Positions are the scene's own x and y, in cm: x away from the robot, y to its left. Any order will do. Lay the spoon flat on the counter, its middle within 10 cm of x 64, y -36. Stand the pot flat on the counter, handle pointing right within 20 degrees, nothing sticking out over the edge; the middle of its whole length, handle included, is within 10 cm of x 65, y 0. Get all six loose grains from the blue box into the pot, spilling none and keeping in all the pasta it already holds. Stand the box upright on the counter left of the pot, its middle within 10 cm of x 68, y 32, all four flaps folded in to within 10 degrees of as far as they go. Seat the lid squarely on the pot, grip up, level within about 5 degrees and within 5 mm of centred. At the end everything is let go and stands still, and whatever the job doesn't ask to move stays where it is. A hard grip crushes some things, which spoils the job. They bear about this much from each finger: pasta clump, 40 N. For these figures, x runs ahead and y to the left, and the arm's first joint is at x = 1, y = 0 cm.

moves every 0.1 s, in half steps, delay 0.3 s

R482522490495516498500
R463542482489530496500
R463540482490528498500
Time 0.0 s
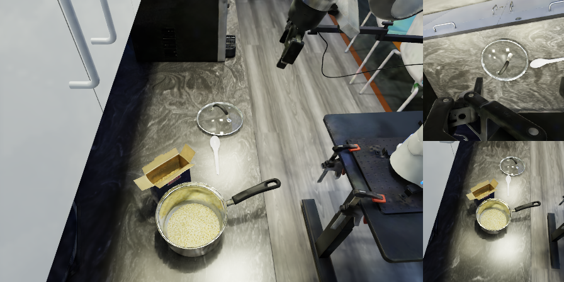C550 R544607411480595523480519404088e676531387

R449550475488534497500
R439554473485540496500
R448540477486532498500
R444546477486536498500
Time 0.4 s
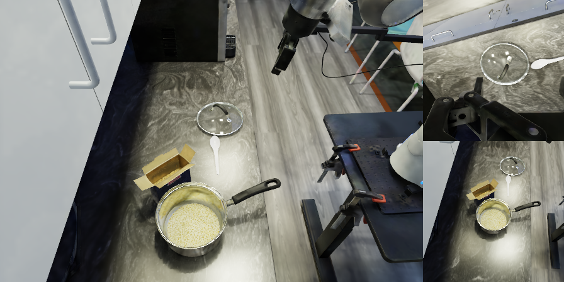C550 R541612409484596522470517406088e671531387

R440550474483542497500
R452536480488532497500
R446544478486536498488
R443552475483542497488
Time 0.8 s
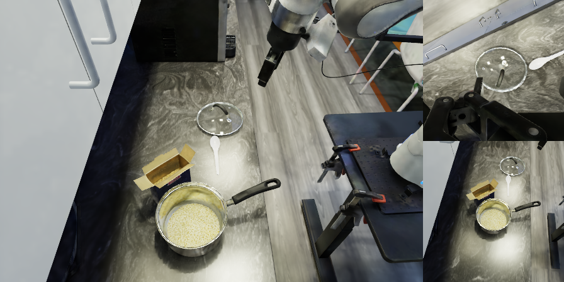C550 R535620405489598519454512412088e661531388

R454538481486534498491
R447546480485536496492
R443552475485542496492
R453540479488534497492
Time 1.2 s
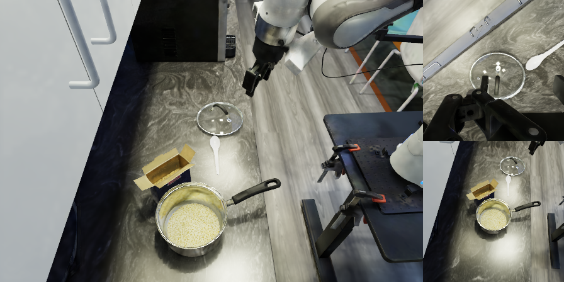C550 R529628402494599514439507421076e650533389

R450548477485536496490
R445556475483542497492
R453542479486534498494
R448550477486536498492
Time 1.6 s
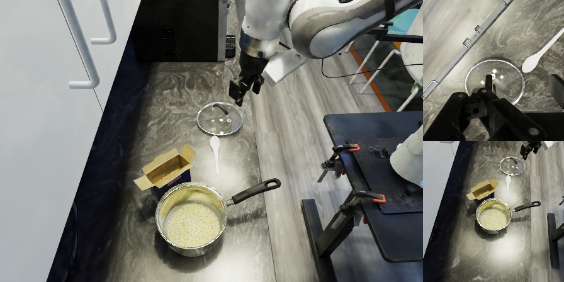C550 R523635399497600509427504432067e641535389

R445556475483542497492
R453542478486534498494
R448552477486536498493
R445558475484542498493
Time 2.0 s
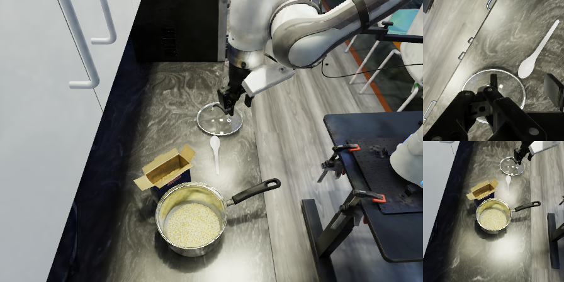C550 R518643396500600503416502446055e632539390

R455544479487534499494
R454550481486534498500
R457550482486534498500
R457548482486534498500
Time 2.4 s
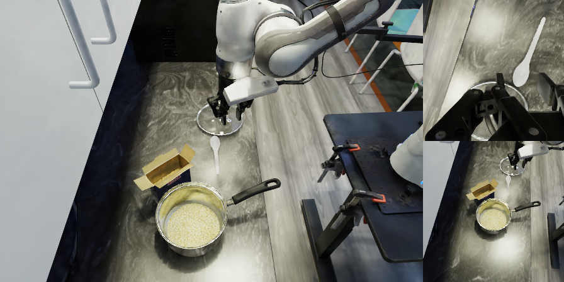C550 R513651393502600497407501462044e624543391

R464546488488530499500
R468540493491524500500
R475534494492520501500
R478526495492518501500
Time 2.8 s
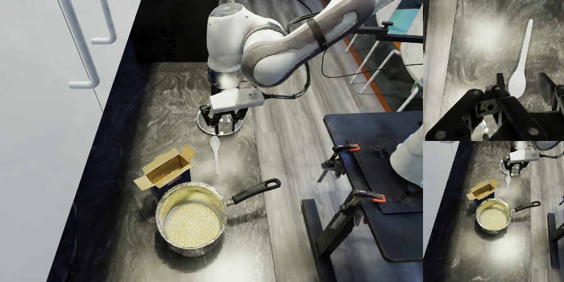C550 R508659390503600491403501477044e618547392

R482520495494514501500
R483516497494514501500
R483516497494512501500
R484516498494512501500
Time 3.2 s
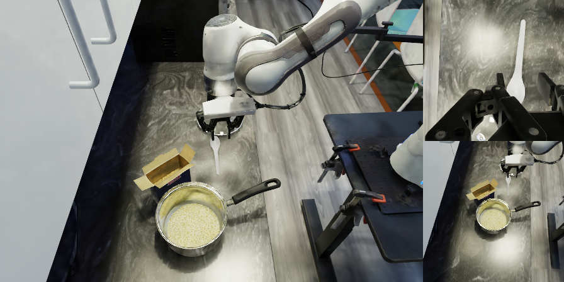C550 R506664389503599488401501485044e614550392

R484514498494512501500
R487510499496510500500
R488504499496506502500
R489500500496506502500
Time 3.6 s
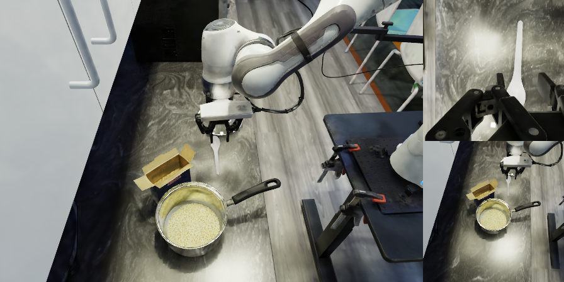C550 R505667388503599486401501489044e613552392

R491498500496504502500
R491498500
R491498500
R492500501
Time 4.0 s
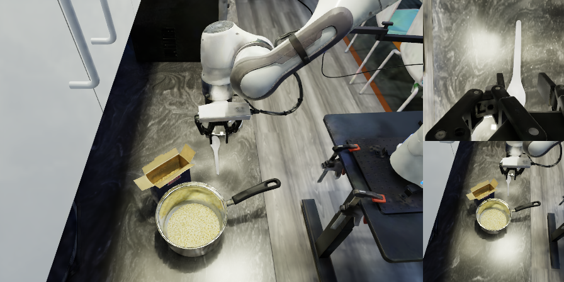C550 R505668388502599486400501490044e612553392

R494500501
hold
hold
hold
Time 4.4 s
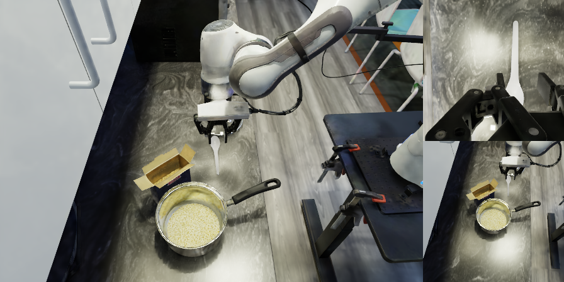C550 R504668388502599485400501492044e612553392

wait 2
R500530496
R498560496
R498560496
R499572498
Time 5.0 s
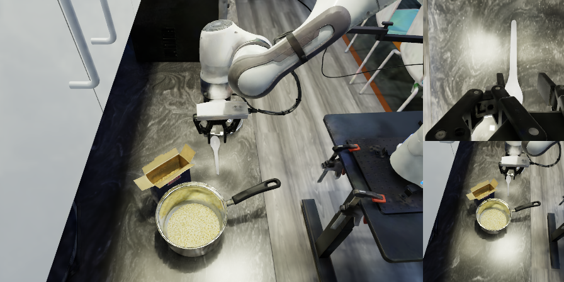C550 R503668389502599484400500492044e611553393

R501574497
R502558499
R502544499
R502528499
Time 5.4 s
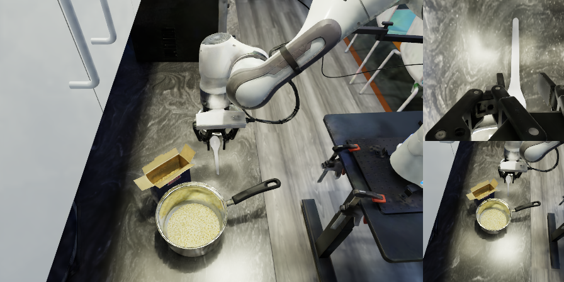C550 R503677388502599484400501493044e608557393

R501516497
R501506497500498500494
R501502497500498500494
R502502499500498500489
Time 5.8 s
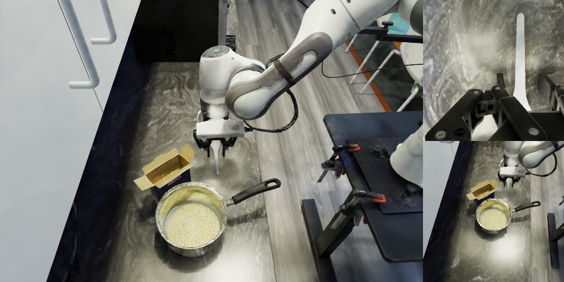C550 R503685388502599484400501493044e605560393

R504504498500498500494
R504502498500498500490
R506504499500498500495
R506504499500498500469
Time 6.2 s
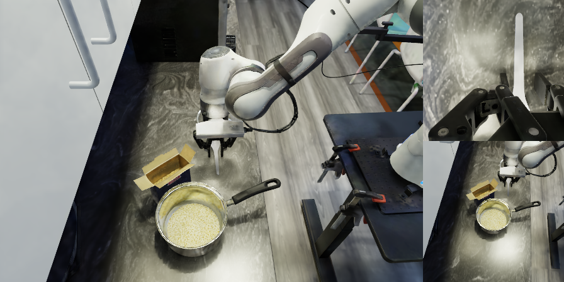C550 R502685388501599484400500493032e605560393

R506504499500498500473
R506504499500498500475
R509504500501496497484
R509504500501496497490
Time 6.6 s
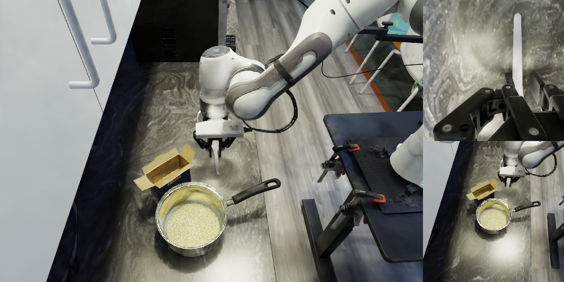C550 R502685388501599484400500494021e605560393

R509504500501498497490
R509504500501498497490
R509504500
R509504500
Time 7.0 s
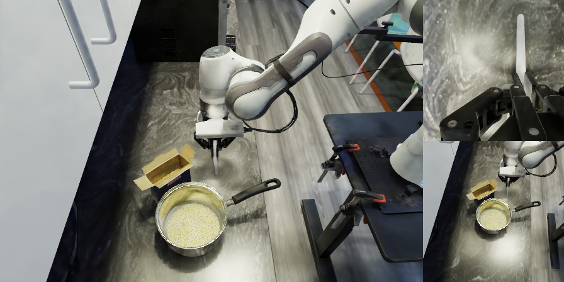C550 R502684388501599484400500493011e605560393

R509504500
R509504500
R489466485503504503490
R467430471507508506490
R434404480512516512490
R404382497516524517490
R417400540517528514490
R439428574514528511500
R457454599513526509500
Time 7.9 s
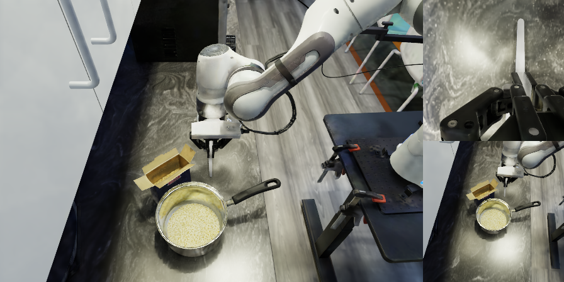C550 R497679384496599486400496496006e605560391

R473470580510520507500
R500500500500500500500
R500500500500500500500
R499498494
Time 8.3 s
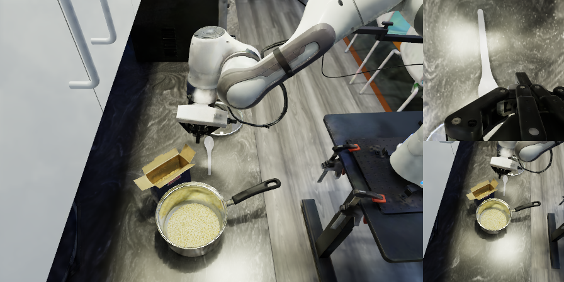C550 R488670393489599492401490507000e605559390

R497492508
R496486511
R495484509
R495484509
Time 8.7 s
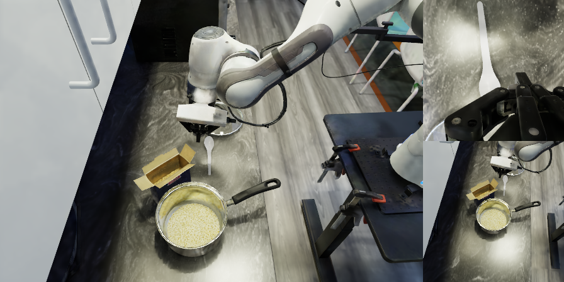C550 R489672393490599492401491507000e605560390

R495484509
R495484509
R494484507
R495486504
R497490499
R499496498
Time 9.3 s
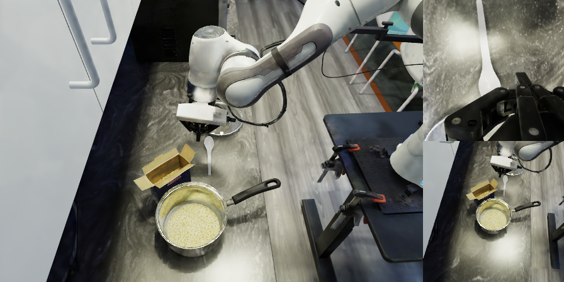C550 R488671394490599492401490507000e605560391

hold
hold
hold
hold
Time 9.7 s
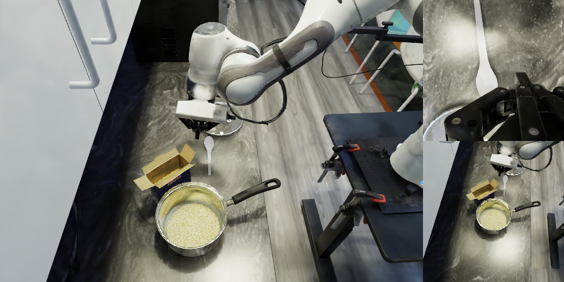C550 R488669395489599493401489507000e605559391

R514510492496498495522
R526516484494492492522
R538522478490488487529
R547526477487484486520
R545532478487484486520
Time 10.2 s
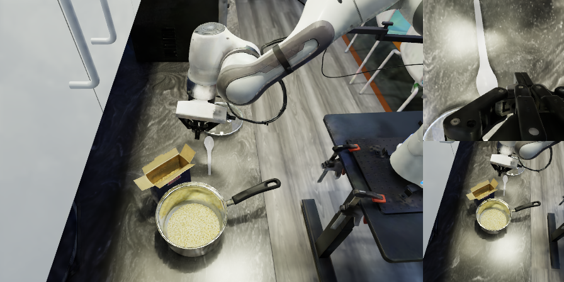C550 R488670394489599492401490507007e605559391

R543536478485484487512
R531540482489488490508
R520544486490492493500
R512542488492494497500
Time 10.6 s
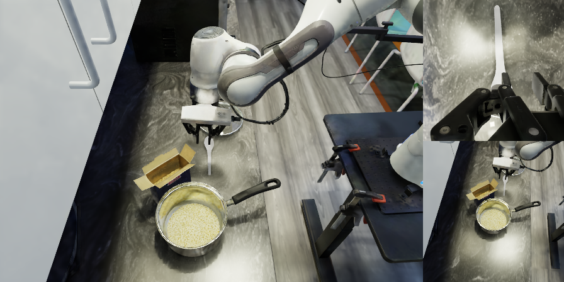C550 R493673392496599488400496502035e605559392

R507538490493494499500
R503534492494496501500
R499530494494496501500
R498526495495496502500
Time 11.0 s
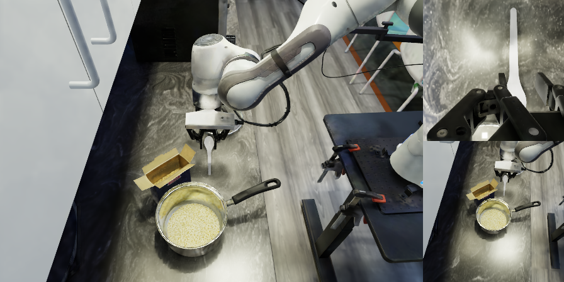C550 R497678390500599486400500500040e604561393

R496524495495496502500
R495524494495496502500
R495520494495496502500
R495514494495496502500
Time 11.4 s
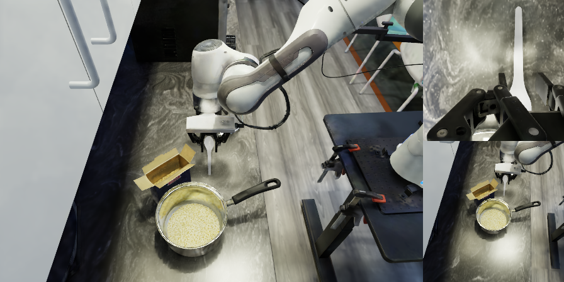C550 R497681390501599486400501499040e603562393

R496510495495498502491
R496508495495498502491
R496508495495498502489
R496508495495496502500
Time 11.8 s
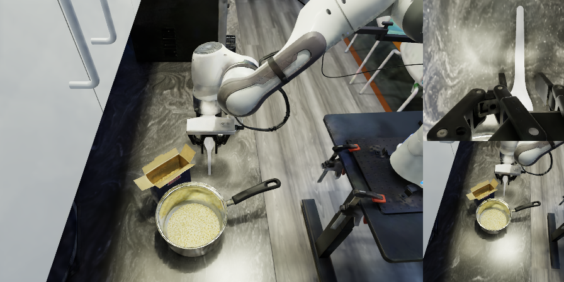C550 R497683390501599486400501499039e603562393

R497508497496496502470
R497506499498498501474
R498504501498500501476
R498500501500500500486
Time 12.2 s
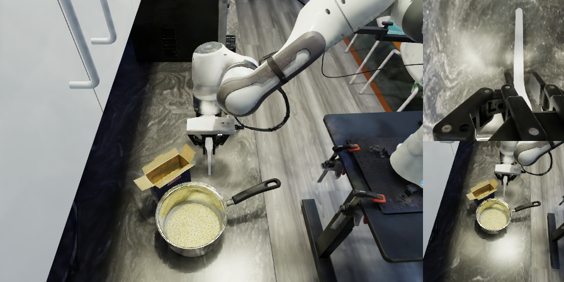C550 R497683389500599484400500498025e603563393

R499502503500500500487
R503506503502500499492
R505506502
R505504502
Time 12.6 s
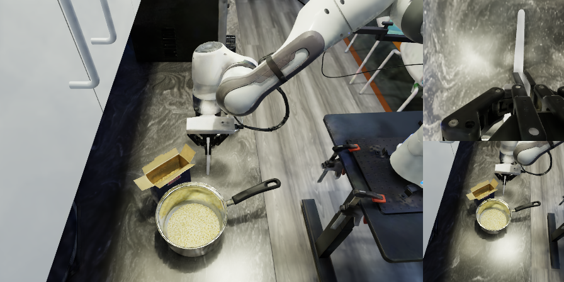C550 R496683389499599483400499498004e603563393

R505504502
R505504502
R505504502
R505504502
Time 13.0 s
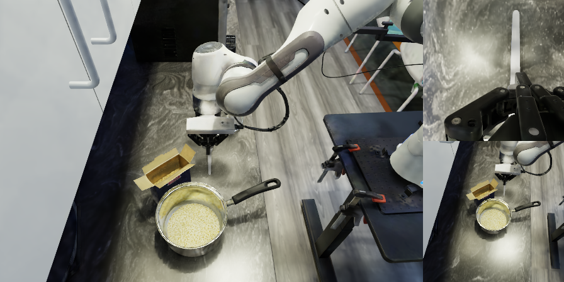C550 R496683389500599483400499498000e603563393

R504504500
R503504501
R503504501
R503504501
R503504501
R503504501
R503504501
R503504501
R503504501
R503500501502500499518
R503498501502500499518
R506498499501500497531
R512500497500500496522
R513504494500500496516
R515510493500500496507
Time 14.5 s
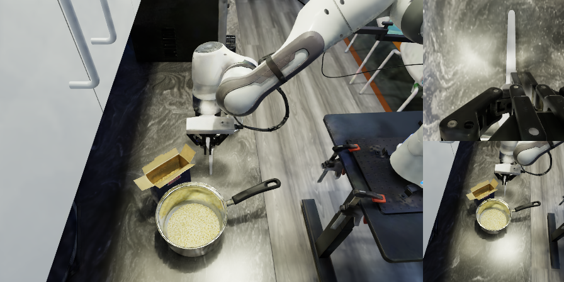C550 R496683390499599483400499498020e603563393

R514514492
R512518492
R512520492
R512522492
